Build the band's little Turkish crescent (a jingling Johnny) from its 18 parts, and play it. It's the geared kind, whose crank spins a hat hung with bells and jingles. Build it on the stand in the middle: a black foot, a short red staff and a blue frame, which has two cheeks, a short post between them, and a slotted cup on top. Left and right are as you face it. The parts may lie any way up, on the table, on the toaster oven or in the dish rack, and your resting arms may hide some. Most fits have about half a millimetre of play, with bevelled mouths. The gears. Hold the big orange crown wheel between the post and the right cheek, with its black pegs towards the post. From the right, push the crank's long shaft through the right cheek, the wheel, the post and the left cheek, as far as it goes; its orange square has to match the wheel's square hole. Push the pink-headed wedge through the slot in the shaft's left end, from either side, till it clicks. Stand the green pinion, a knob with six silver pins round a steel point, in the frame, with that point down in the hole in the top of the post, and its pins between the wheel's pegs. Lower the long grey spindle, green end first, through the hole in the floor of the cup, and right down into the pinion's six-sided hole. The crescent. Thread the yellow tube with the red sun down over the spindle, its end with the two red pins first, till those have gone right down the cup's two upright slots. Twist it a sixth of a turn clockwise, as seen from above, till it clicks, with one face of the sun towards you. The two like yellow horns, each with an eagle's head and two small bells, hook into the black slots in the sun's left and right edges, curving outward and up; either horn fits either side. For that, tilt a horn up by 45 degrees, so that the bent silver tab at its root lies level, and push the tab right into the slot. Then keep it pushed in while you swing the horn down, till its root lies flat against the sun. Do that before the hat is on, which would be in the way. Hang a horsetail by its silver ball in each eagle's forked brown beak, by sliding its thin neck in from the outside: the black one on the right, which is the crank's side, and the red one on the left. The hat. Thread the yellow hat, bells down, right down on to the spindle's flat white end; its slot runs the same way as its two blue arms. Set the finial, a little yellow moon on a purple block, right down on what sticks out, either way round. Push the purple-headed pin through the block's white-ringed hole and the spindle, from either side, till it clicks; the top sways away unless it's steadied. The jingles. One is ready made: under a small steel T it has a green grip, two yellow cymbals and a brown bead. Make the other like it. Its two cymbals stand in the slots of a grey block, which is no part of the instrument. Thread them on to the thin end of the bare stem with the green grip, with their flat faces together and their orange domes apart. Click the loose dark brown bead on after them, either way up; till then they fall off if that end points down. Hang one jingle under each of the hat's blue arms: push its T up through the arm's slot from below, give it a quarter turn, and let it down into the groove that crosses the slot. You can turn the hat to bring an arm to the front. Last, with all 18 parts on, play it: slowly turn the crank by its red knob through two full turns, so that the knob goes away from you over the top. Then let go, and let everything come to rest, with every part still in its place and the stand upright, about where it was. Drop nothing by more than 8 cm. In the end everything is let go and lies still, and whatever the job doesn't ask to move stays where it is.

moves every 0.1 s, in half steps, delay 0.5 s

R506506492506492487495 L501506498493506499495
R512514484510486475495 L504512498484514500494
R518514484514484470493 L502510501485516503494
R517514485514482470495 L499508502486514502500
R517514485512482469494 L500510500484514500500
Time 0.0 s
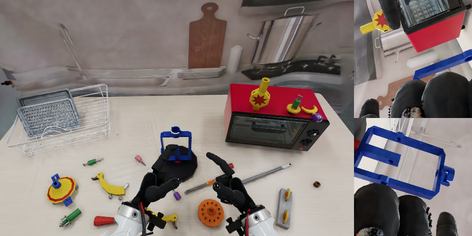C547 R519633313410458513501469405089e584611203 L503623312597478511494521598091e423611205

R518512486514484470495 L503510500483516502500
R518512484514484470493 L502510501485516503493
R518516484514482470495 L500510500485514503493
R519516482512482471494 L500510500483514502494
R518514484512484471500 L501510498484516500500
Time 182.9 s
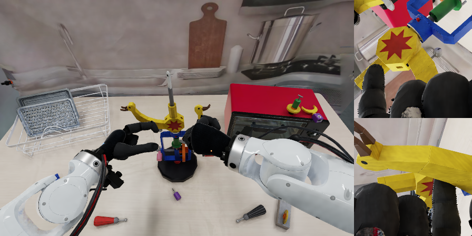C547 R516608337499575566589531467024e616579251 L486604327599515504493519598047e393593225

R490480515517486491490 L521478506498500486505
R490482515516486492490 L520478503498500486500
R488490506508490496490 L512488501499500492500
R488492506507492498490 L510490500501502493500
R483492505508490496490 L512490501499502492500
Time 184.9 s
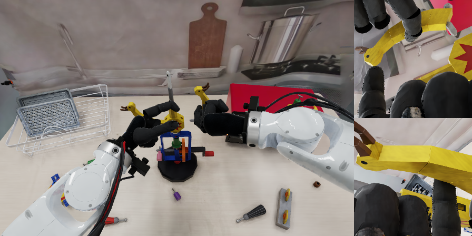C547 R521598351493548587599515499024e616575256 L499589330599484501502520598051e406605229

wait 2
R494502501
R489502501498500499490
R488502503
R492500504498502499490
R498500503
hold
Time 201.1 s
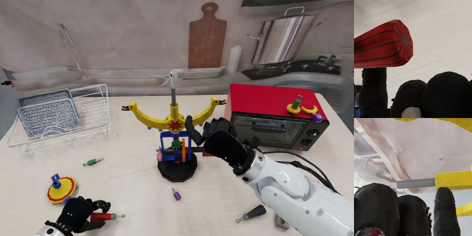C547 R516602340470546583567572484058e607598239 L440660298545589504492500600018e381572214

R455470492482506478500 L502456545509494466490
R455472492483506479500 L502456545510494465490
R452474493483506479500 L505458545510494465490
R451476494483506479500 L505458545507494465490
R450476496483506479500 L507456546507494465490
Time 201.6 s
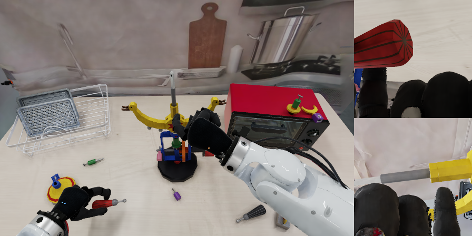C547 R508598339485564575578555469058e605597245 L444650306566575510489497599018e381571214

R451480497485506478500 L507456546509494466490
R451484497486506479500 L508456545510494465490
R451488497488508480500 L508456545509494463490
R451490497489508479500 L508456545507494465490
R452492496487506477500e428470563 L505456545509494466490
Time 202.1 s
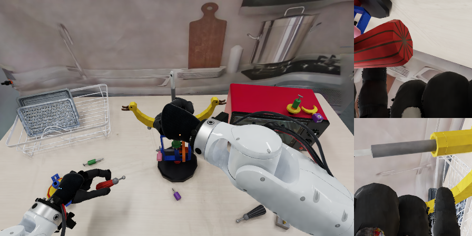C547 R498594338503577564584533456058e594600257 L446640315584551517483496598018e384577214

R454492497487506477500e436456564 L502456545510496465490
R459488501490508474500 L499456543509496463490
R456490498490506474496 L498456544507494465490
R456492498489506476500e432446548 L499458543507494465490
R456492501487508474500e441426553 L502456542510496465490
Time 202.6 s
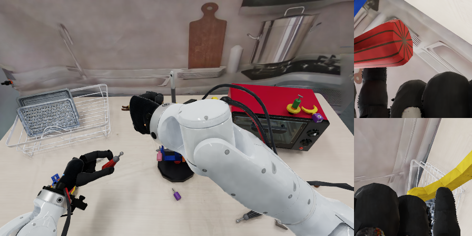C547 R485592336525583550584507447058e569601272 L449628327595517524476496597018e390588216

R459486506490508471500 L506458541510496465490
R475490503494504482500 L506476525505496481490
R478492505495504483500e475440529 L511482519504498482490
R478494505492506481500e472424532 L514480521505498478490
R475486509495506481500 L518478522505498478490
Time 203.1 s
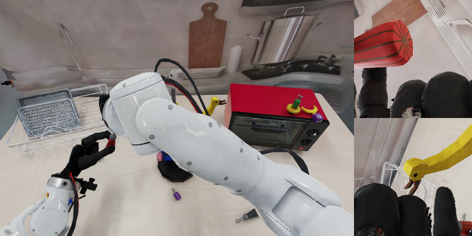C547 R476591335544581540580484443056e553592283 L449617337595486528471497596018e397597220

R489492507497504488500 L509488512504498488490
R491496505497502490500e490450515 L509492507503500490490
R489498504496502489500e492440517 L510492510503500490490
R493492509499504489500 L513490510503500490490
R491494505499504492500 L508492509502498491490
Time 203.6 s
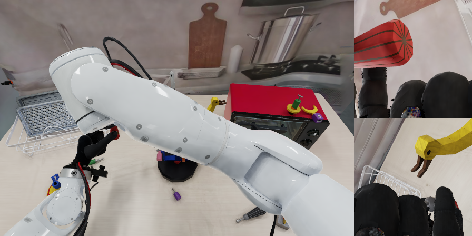C547 R468589336559575531574466441056e542576291 L452610344589465529468499595018e404603225

R492496504499502492500e489454507 L509494507502498491490
R492496504497502490500e491444508 L509492507502500491490
R495492509500504490500 L508492506502500491490
R496496505499502494500 L505494507502500494490
Re500474503
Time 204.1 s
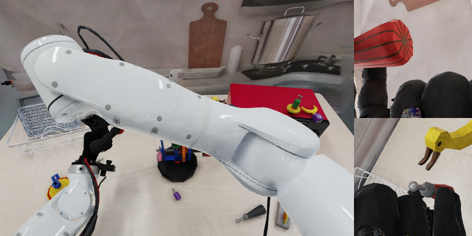C547 R464587337566570527569458441056e536565293 L454607347585456529467499595018e409607228

R503498502e505476504
R505496507
R505500504
hold
hold
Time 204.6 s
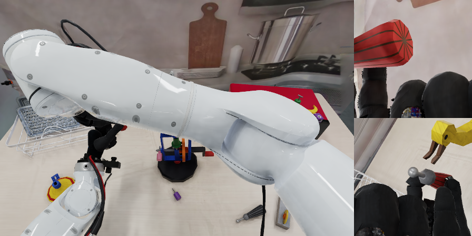C547 R462587336569568524567453442056e533558294 L456606348582451529467500594018e412608229

hold
hold
hold
hold
L506502499500498500490
L511502499
